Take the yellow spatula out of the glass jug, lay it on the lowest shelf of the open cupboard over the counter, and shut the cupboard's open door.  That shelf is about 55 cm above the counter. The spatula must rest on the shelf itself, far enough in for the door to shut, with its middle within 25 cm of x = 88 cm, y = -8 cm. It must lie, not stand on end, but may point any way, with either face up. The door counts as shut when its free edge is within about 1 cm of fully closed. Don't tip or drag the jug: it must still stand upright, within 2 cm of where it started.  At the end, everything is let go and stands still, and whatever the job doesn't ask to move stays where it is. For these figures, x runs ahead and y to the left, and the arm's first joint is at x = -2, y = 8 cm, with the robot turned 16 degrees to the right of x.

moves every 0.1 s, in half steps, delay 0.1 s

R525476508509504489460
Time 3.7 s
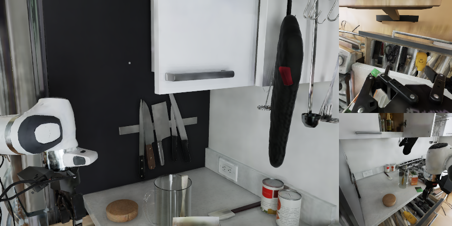C512 R436619425510599487436516575088e373511336

R550452515518510478460
R574430519527514469461
R586420516531518463471
R590420514530520461480
R589426510530520461490
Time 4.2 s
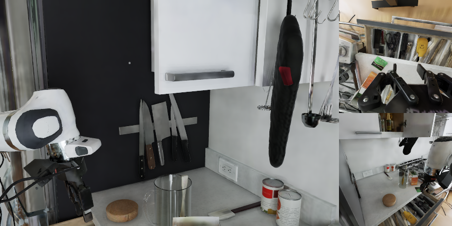C512 R445611430522598500442513581051e369512334

R587434510530520461500
R587440512530518461500
R585446512530520461500
R584448514530520461500
R582454514530520461500
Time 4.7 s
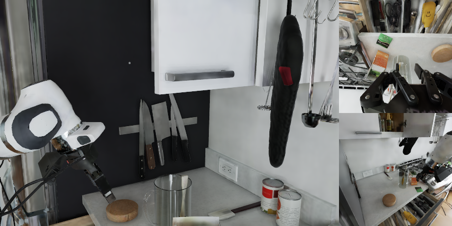C512 R462599435544588516454507589045e363513333

R582458514530518461500
R582462514530518461500
R582466514530520461500
R582472514530520461500
R582476516529520463500
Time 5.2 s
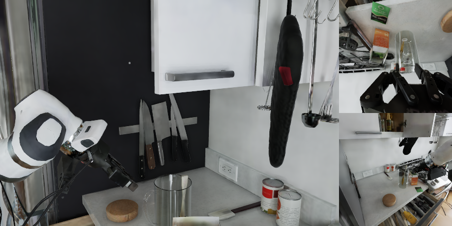C512 R478592439565571526465497594045e359515342

R557484507520514474500
R553486505518514474500
R549484509518512474500
R551484509518512474500
R539488504510510479500
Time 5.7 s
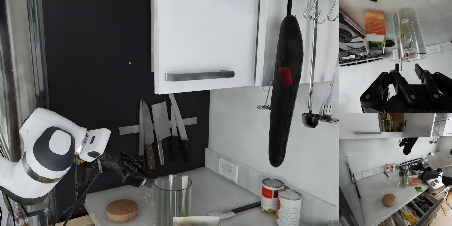C512 R490590442579554531472486595045e354521362

R535488505508510481500
R531484507508508483500
R529484509510508483500
R529486509511508485500
R529486509509508485500
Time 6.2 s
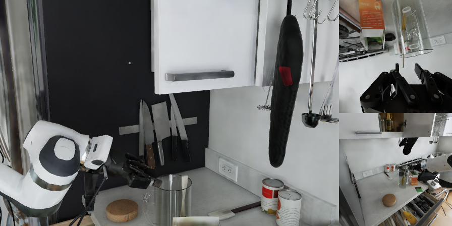C512 R494590443583546530475484595045e351528374

R529488509509506487500
R527486512509506487500
R525488510509506489500
R519488508505504491500
R513488509503502494500
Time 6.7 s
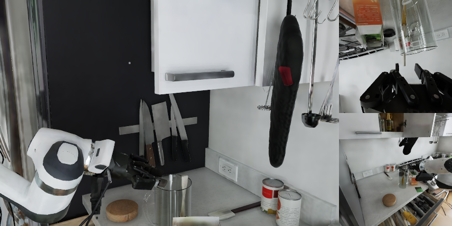C512 R498590443587541529477481595045e350534382

R509488507503502494500
R507490507504502496500
R509490507
R507492505
R505494506
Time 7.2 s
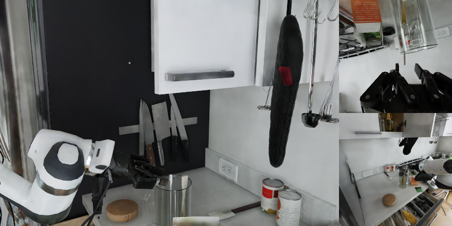C512 R498589444588539529477481595045e349536384

R502498502
hold
hold
hold
hold
R523514508500500500490
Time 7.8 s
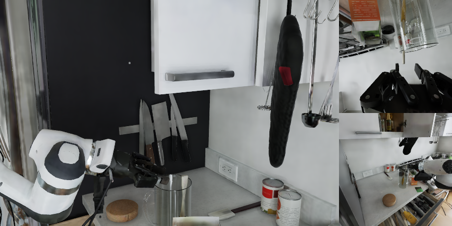C512 R499588444588538529477481595045e350537386

R540524514500500500490
R554530517500500500493
R554526517
R546514516
R536504517
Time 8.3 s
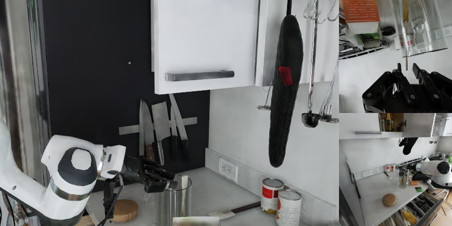C512 R506593446588538529477481595035e356539392

R528498517
R524498516
R519498514
R515498511
R513496511
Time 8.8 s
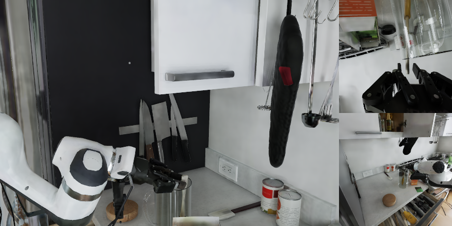C512 R511594448588538528478481596035e361540396

R515496511
R515496511
R511496509
R507496507
R503496506502498500464
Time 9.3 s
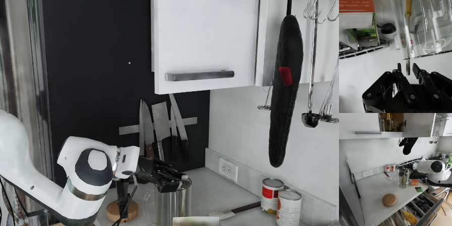C512 R514594449588537528478481596035e363541397

R501496506502498500464
R500498504500498500468
R500498504500500500477
R498498504500500500487
R500498502500500500492
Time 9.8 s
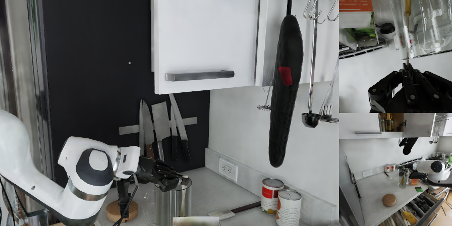C512 R514594449588537529477481595008e363541397

R500498500500500500492
R500498500500500500492
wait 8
R497480494504502504492
R497460488509504505492
R492428479515506509492
R485406471519508512492
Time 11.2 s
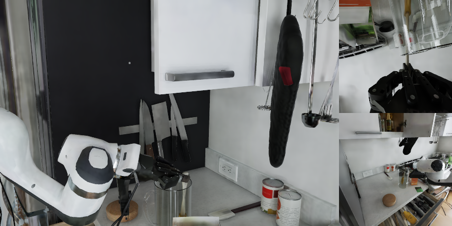C512 R514590449589536529478478595008e363539395

R482390461524510518492
R481388452526510522492
R485392445528510525492
R491400443529510527492
R495404448533512527492
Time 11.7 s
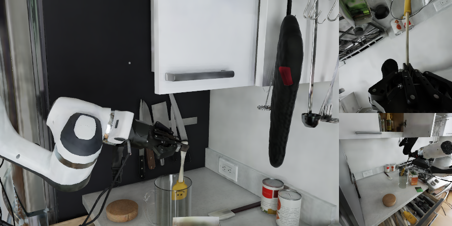C512 R513563440590535527489459591008e360525377

R498402458534514525492
R500402476538516523492
R499402488540516520492
R498406500540518518492
R497412506542520516492
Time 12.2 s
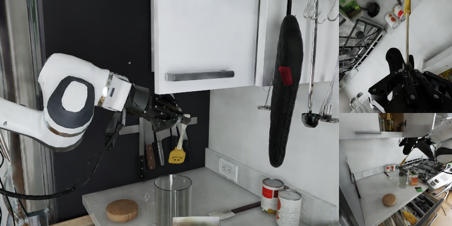C512 R513543432588540526505437578008e360517359

R497416512546522516492
R498418516546522516492
R498418518548522516492
R498418518548524516492
R500418520547526514492
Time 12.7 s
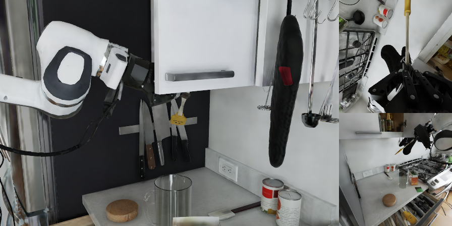C512 R513527434588540527520419556008e360517359

R500420526547526514492
R501422530547526514492
R499422532547526514492
R497422536547526514492
R498422538547524514492
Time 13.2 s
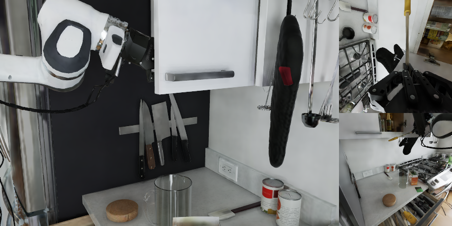C512 R513512439588539525533409526008e361518363

R496422545549524513492
R498422546549524513492
R499444534535518509492
R502466522523510506492
R503484510513506505492
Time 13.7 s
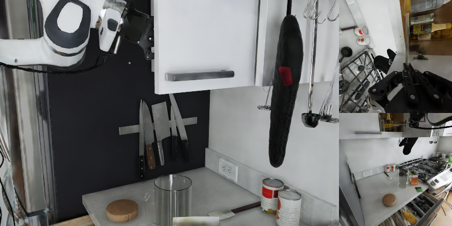C512 R512500446589538524540408498008e364519368

R502494504509504505492
R502496502506504503492
R500496504504502504492
R500498504
hold
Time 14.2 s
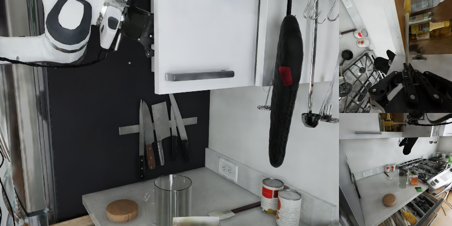C512 R513499447589539524541409493008e365519369

hold
hold
hold
hold
R529504505500498500492
R557508511502494502492
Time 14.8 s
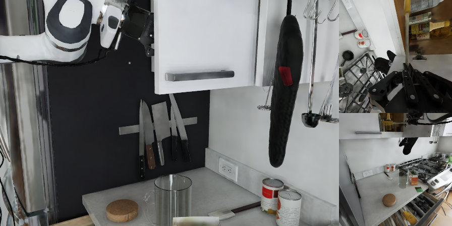C512 R513499447589539524542410493008e367518369

R582510516502492502492
R593506531502486502492
R593502546500482500492
R588498558500478500492
R581496569500476498492
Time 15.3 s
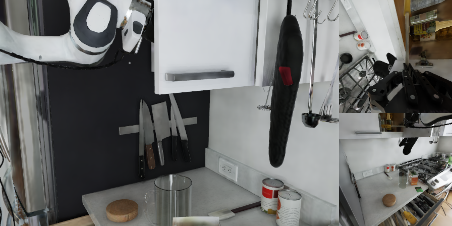C512 R528503452586542528546411494008e382516369

R567492568502476498492
R547486554502480498492
R543488556500480496492
R546496566493478495492
R554512579492476497492
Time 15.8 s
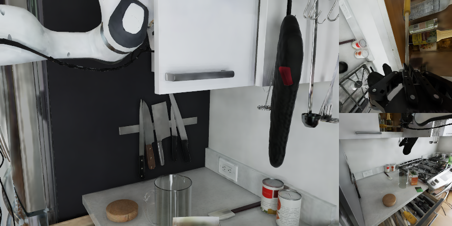C512 R539501461582542539548412495008e399517369

R564526584490478497492
R570538588486480497492
R573542590486482495492
R565546574486488495492
R556548557487492493492
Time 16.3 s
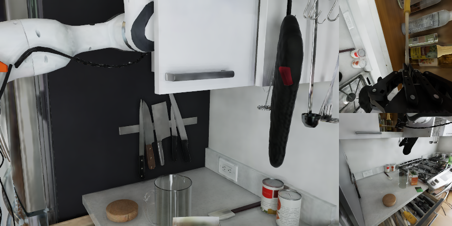C512 R547501473575543551549413502008e411524378

R538542539487496495492
R523534528489498495492
R514522521492498497514
R512518517492498497509
R513516513492498497517
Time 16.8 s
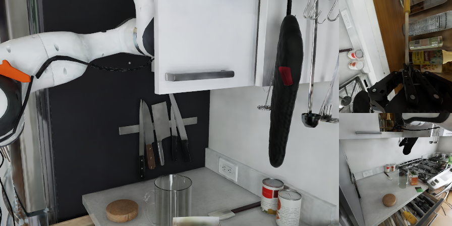C512 R552503477575542551547412504012e418531383

R515520513492498497508
R509526505492498499506
R502530500492498499500
R491532493492498499500
R485532487492498499500
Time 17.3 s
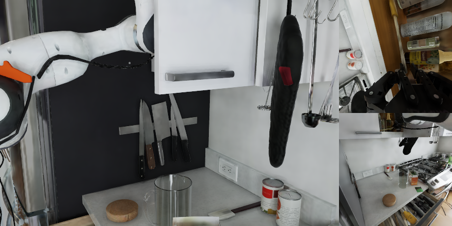C512 R552501477575542551547412504025e419531383

R480532484492498499500
R482534482490498499500
R484536479490498499500
R486538479490498497500
R488540479490498497500
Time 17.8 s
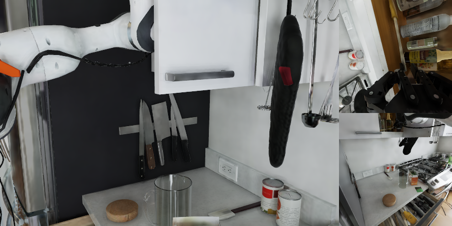C512 R549500475575542552547412503025e415528381

R486542481488500497500e459478490
R491542487488500499500e467484495
R495540492490498497500
R500540496490498497500
R504538496490498497500
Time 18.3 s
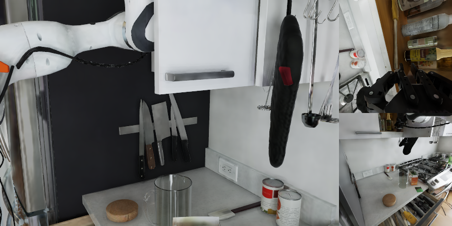C512 R546500473575542552547412503025e411525379

R504536496490498497500
R502534498490498497500
R502530498492500499500
R502522498
R502512496
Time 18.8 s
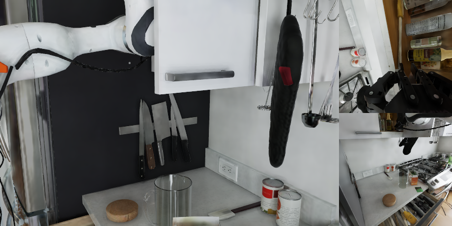C512 R547504473574543551547412507025e410525379

R502504496
hold
hold
hold
hold
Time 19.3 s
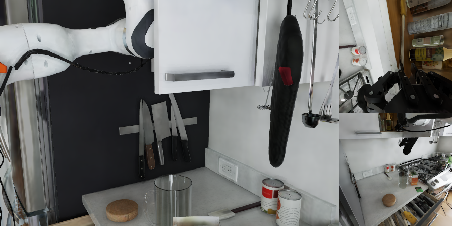C512 R547505472575544550546412508025e409524379

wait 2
R474498484
R451496468
R432496458
R421500451506498503500
R440510461509496505500
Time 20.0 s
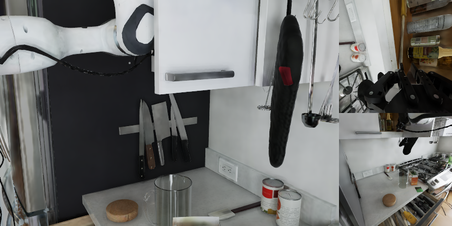C512 R541502468577542547543410510025e404520374

R447508471509494505500
R460516478509494507500
R469516487509496507500e484484455
R465518489509496507500e459492488
R466502485508498501500
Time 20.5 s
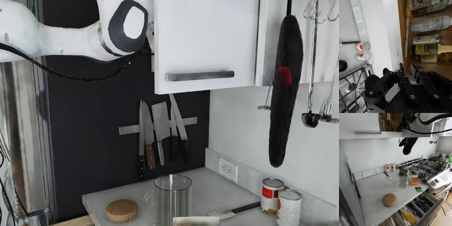C512 R533506461574545550546412510025e398513359

R466480485506500495500
R451464468505502489500
R435458452505502487500
R420458437505502486500
R430456442505504487500
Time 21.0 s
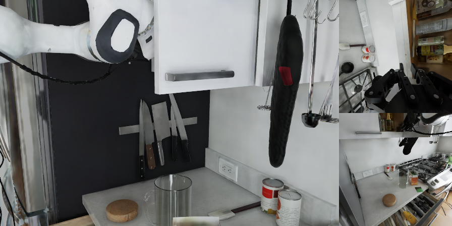C512 R526508459572544553546412510025e389512358

R428456436505502486500
R425460431505500486500
R418462423505498486500
R432462434505500487500
R427462432505498487500
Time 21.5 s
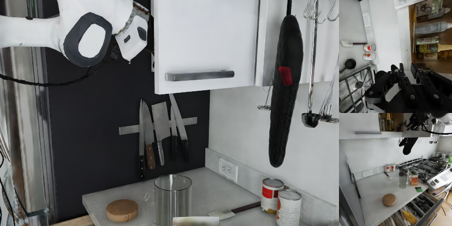C512 R515507449573541555542410512025e373513355

R423462431505496486500
R418462423507494485500
R432462434507496487500
R429460430507496487500
R425460429507494485500
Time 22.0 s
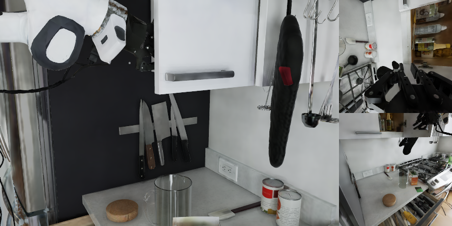C512 R505506438573538557538408513025e360515348

R420460421507492485500
R430462434507492487500
R429462430509492487500
R429462424509490487500
R426462417509488487500
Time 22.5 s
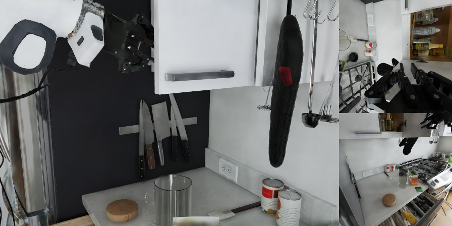C512 R496505427572534561532406515025e350518339

R435462430507490489500
R443462423507488489500
R452462416507488487500
R459460405509484487500
R483460405509484487500e489522421
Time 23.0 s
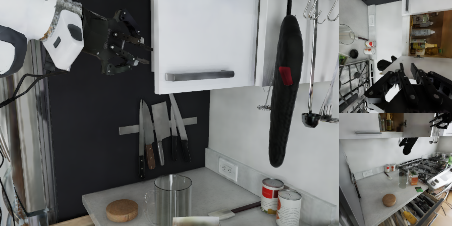C512 R489504414570530565526405516025e344523329

R506458409511482487500
R517458424509482489500
R539458448509482489500
R559454466509484489500
R555448483509486489500
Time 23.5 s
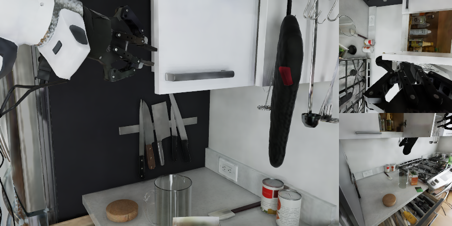C512 R494504399565527571520404518025e347523317

R565442506507488489500
R571436526507488489500
R559434525507490489500
R538434537509494491500
R516436547509496491500
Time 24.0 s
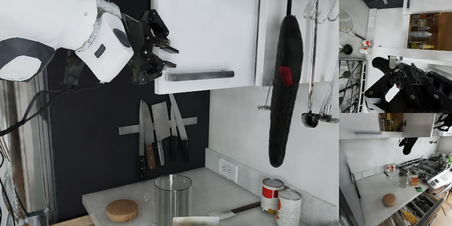C512 R504505403560526576516404520025e359518315

R489434557511500491500
R470436563511502491500
R458438570511504493500
R453440577512506497500
R461444558512506499500
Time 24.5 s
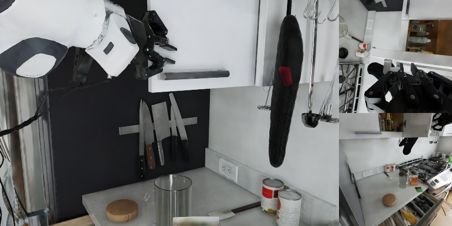C512 R502504416559525577513403522025e363516318

R471450555512508499500
R479452554512510499500
R483452556512512499500
R488452565512512499500
R495448571510512499500
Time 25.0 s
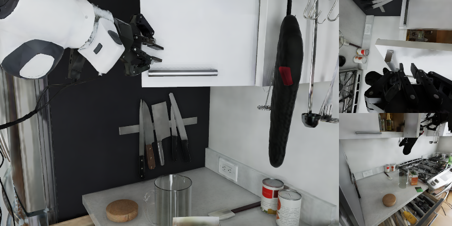C512 R495504432560524576513403521025e362515324

R499446574510510499500
R509442577510510499500
R516442581512510499500
R519442579512510499500
R526442582512510499500
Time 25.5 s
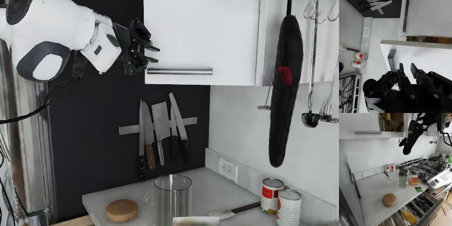C512 R493505450562525574514403521025e366513334

R532440583512510499500
R534438579512510499500
R542438580512510497500
R546438580512510497500
R547438574514508499500
